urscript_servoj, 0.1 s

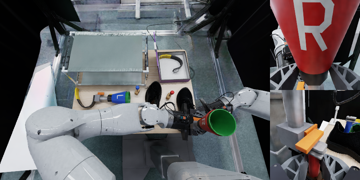R joints -37 -32 -13 -84 46 -40 58, 229 -102 119, -35 88 -33, 93 38 2, 21. L joints 23 -38 26 -119 -48 -17 -16, 195 -95 239, -13 -97 -21, -99 13 1, 45. Camera 165 202 792, 32 0 -95, -1 -100 0
servoj([-0.6409, -0.5651, -0.2249, -1.4685, 0.8027, -0.6998, 1.0087]) # right
rq_move(185) # right
servoj([0.4076, -0.6586, 0.4489, -2.0722, -0.8306, -0.2948, -0.2748]) # left
rq_move(110) # left

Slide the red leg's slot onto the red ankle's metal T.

rq_move(196) # right
servoj([0.3957, -0.6728, 0.4333, -2.0407, -0.8367, -0.3031, -0.2825]) # left
rq_move(255) # left
